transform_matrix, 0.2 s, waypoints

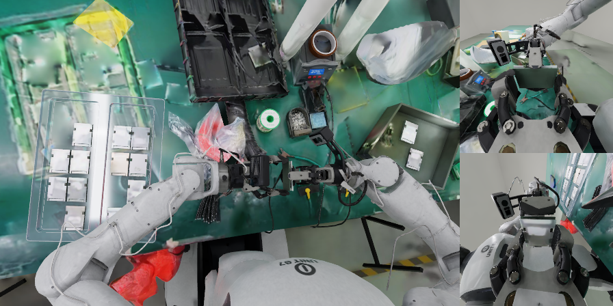R 289 -56 265, 0 100 0, 1 0 -100, 57. L 288 -51 266, 0 -100 1, -100 0 0, 71. Camera 292 199 970, 8 -15 -99, -2 -99 15
right matrix: 1.000 0.005 0.000 0.289 0.000 0.000 1.000 -0.056 0.005 -1.000 0.000 0.265; gripper: 0.057
left matrix: 0.000 -1.000 0.003 0.288 0.007 -0.003 -1.000 -0.051 1.000 0.000 0.007 0.266; gripper: 0.071

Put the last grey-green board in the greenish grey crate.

right matrix: 1.000 0.004 0.000 0.289 0.000 -0.005 1.000 -0.057 0.004 -1.000 -0.005 0.265; gripper: 0.040
left matrix: 0.001 -1.000 0.001 0.288 -0.008 -0.001 -1.000 -0.051 1.000 0.001 -0.008 0.266; gripper: 0.058
